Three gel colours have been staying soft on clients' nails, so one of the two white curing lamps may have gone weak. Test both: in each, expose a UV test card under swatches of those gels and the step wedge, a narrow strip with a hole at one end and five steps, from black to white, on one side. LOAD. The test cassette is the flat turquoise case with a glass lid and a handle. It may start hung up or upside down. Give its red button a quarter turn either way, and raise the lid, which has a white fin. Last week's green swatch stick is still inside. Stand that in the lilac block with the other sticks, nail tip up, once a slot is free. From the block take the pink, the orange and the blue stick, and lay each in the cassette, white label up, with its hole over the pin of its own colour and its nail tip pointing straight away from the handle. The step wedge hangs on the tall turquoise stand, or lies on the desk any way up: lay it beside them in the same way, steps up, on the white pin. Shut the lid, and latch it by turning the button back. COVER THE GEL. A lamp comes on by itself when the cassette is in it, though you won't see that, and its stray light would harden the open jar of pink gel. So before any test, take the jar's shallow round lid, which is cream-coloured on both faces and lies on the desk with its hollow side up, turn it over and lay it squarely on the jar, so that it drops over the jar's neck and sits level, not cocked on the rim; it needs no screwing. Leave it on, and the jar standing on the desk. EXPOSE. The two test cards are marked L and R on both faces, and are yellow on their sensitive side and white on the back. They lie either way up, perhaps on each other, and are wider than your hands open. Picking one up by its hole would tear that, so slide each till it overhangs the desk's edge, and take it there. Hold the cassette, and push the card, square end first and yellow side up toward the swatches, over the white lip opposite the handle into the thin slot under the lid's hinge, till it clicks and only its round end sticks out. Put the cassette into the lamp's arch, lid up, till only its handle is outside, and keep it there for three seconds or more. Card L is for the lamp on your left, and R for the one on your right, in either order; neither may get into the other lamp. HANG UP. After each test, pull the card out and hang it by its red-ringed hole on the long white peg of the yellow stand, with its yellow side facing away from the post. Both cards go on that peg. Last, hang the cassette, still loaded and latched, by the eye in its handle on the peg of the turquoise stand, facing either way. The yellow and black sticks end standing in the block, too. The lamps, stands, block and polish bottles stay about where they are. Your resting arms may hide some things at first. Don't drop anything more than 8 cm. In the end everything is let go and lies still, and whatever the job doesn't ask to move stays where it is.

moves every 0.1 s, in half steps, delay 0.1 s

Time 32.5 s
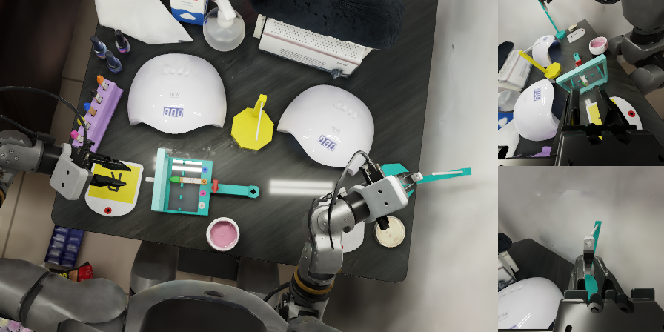C579 R590668270590516541542495409013e544681212 L470685271587546485466536413022e427642243

R475490509497488472500 L489494503525514515500
R478492506497488474500 L489494503523514513500
R476494506497488472500 L491494504523514513500
R474492505498488470500 L488494505525514515500
R476494504497488472500 L488494505523512513500
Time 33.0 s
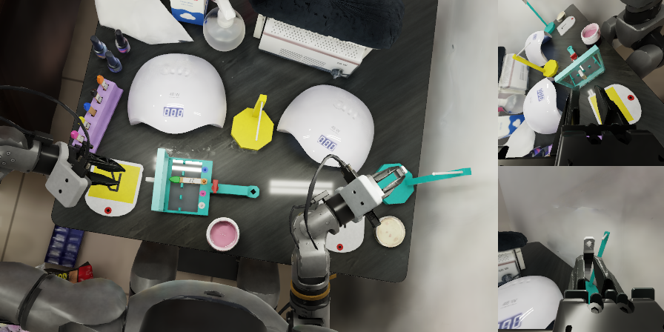C579 R583666272586498552551483415013e548680205 L466684271579560485452545425022e426638242

R474492503497488472500 L490494506523514513500
R472492503496488470500 L488494507525516515500
R477494502497490472500 L490492507523514515500
R477494502497490472500 L488494507523514515500
R475494501498488470500 L488494507525516515500
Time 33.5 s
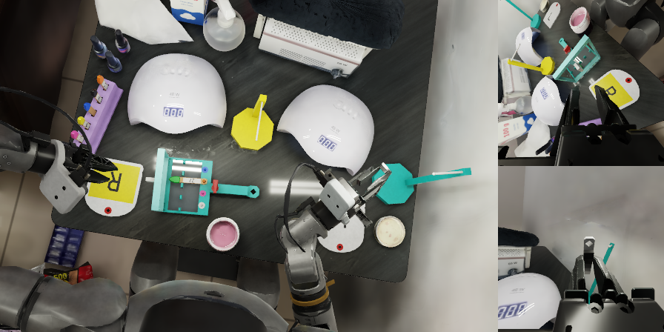C579 R577665274578482561554470422013e552679201 L463684272570571489439550438022e426635241

R479494500499490473500 L490494507521514512500
R477496500500488471500 L490492507523514513500
R475496499500488469500 L487492509525516515500
R480496498499490473500e508494488 L489492509523516515500
R477496500499490473500 L489494509523516515500
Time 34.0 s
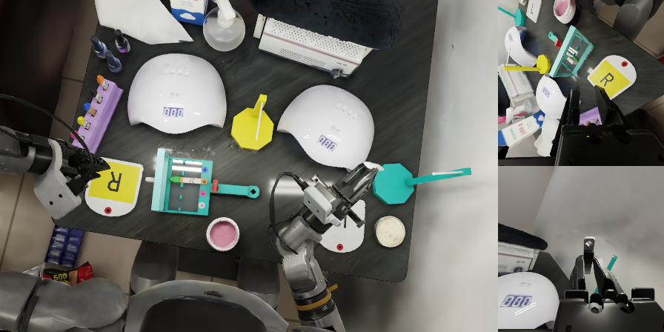C579 R571664275566469568555458428013e555677199 L460683273561579494429551452022e425633239

R475496499498488468500 L487492511523516515500
R477498500497488472500 L487492511521514514500
R477500500499488473500 L488494513521516514500
R475498499500488469500 L486494513525518515500
R480498498500490471500 L489494511521516514500
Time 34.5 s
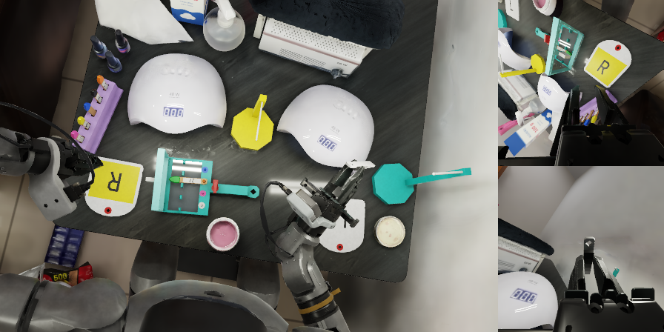C579 R564664275550457575552446434013e558675197 L456683275550587501417547470022e425630238

R477498500500488471500 L486494513520518516500
R475498499500486469500 L486494515520518516500
R479498500501488473500 L486492515519516514500
R477498500502488471500 L485494517520516516500
R475498499502488469500 L484494518522520517500
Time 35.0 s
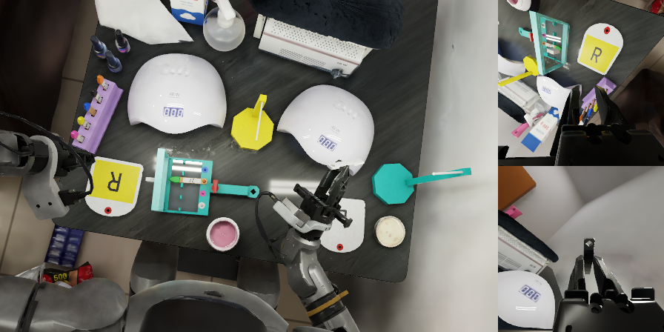C579 R558664275531449580547435441013e562673197 L453682277539592508409540487022e425629237

R480498498502490471500 L487494517520516516500
R479500500502488471500 L484496520520518516500
R477500502502486469500 L483496522522518519500
R481500501503488474500 L484498520518516517500
R480502498504488472500 L486498521518518517500
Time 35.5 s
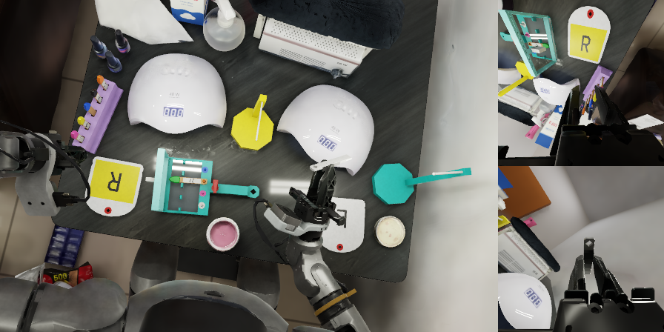C579 R552665275512445582540427445013e565671198 L450682280531594515405530503022e425628236

R477502500503488468500 L484498529520520518500
R484502500501490473500 L487498525518518516500
R483502501501490473500 L486500527518518517500
R479504500502488469500 L485502531520518518500
R483504501504488472500 L486504527516516517500
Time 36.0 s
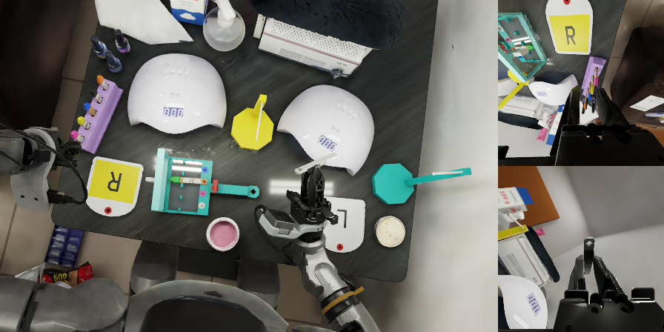C579 R546666275490444582530420448013e568669200 L446682284520595523404516521022e425628237

R483504501503488474500 L488506530516518517500
R483504501502488471500 L488508530516520517500
R483504501502490471500 L486508529516518517500
R481506501502488469500 L490504520509510511500
R479508502503486466500 L496500513505504504500
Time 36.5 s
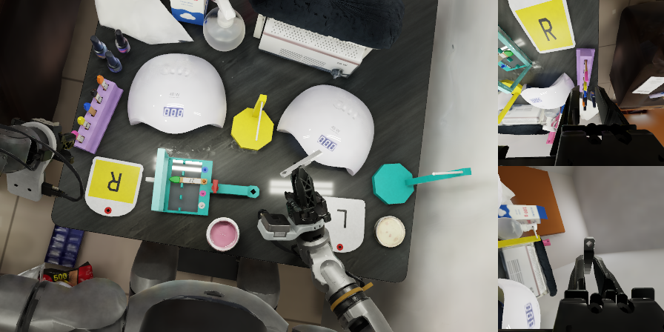C579 R539667275470447579519415450013e571666202 L443684289512595530406501535022e425629238

R487506503504488472500 L500498508
R485508502504488472500 L500496506
R481508503504488470500 L500496506
R486506504503490474500 L500496506
R488506505503490474500 L500496506
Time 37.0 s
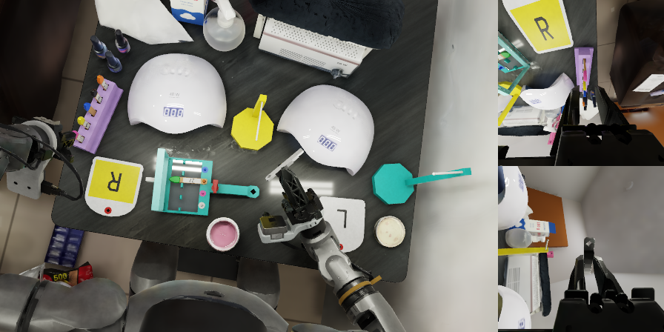C579 R533670274449454573508413451013e574664205 L443685289512594531407500536022e425629238

R488506505504490472500 L501498504
R489506503506490472500
R489506503505490474500
R491506504505490476500
R492506506505492476500
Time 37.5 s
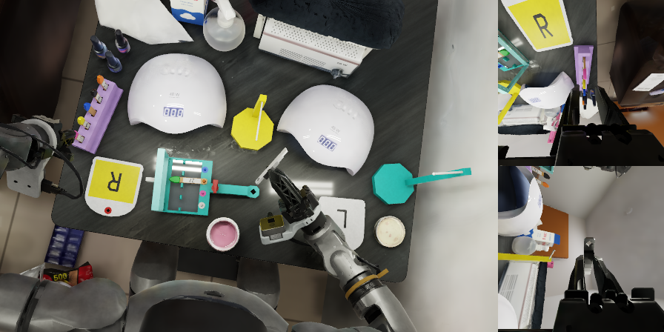C579 R528672273434464566497414450013e575662208 L444684290512594532407500536022e425629238

R494504507503494480500
R496502507505496483500
R498500506505496483500
R498500506504496485500
R500498508504496485500
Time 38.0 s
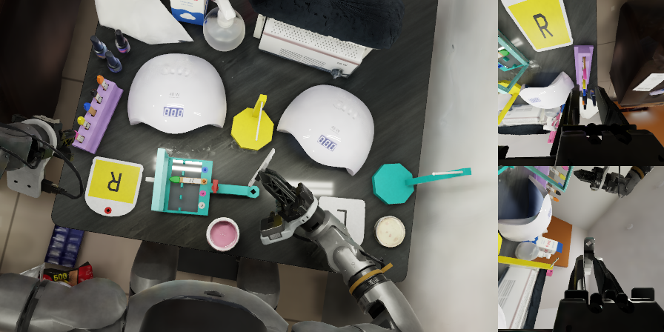C579 R525674273425472561490415449013e576660210 L444684290512594532407500536022e425629238

R500498508506496487500
R500498508506496487500e501498502
R504496509505500491500
R505494512505500491500
R506496510505500489500
